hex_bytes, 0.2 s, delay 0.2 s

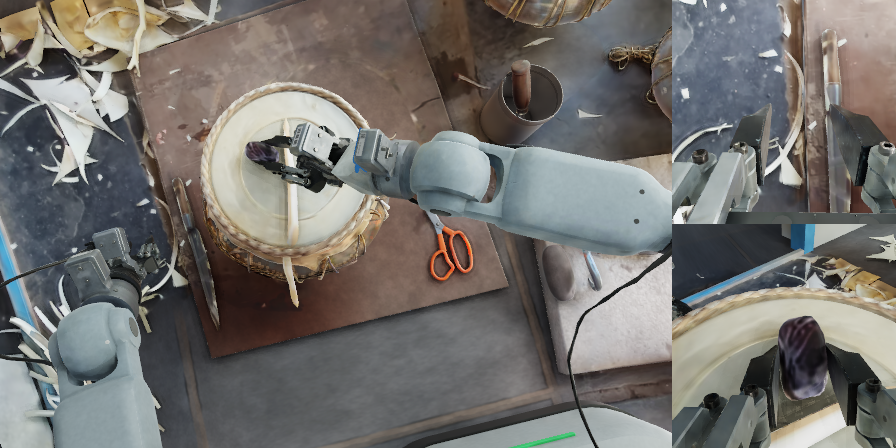R -110 723 225, -84 48 25, 26 -4 97, 30. L -355 889 109, -17 83 53, 95 0 30, 39. Camera 1081, 0 99 16, 100 0 0

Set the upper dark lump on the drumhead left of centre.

8007FC7FB800800800FFF8008008008008008009F3
